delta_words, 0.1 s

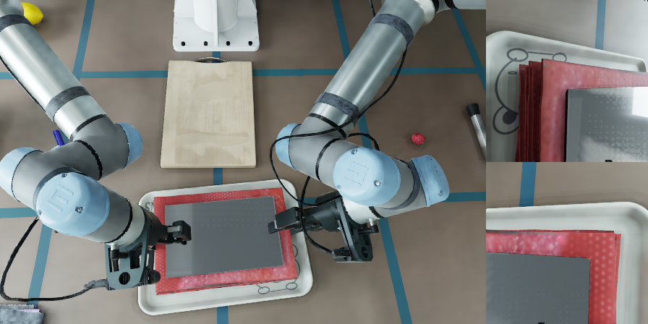R -121 726 144, 26 96 3, -96 26 -11, 66. L 116 715 172, -64 77 -7, -76 -64 -9, 61. Camera 799, 4 91 41, 100 -5 0

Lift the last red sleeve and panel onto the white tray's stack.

R left 7 up 4 tipaway 0 close 1 L right 9 up 3 away 1 close 1
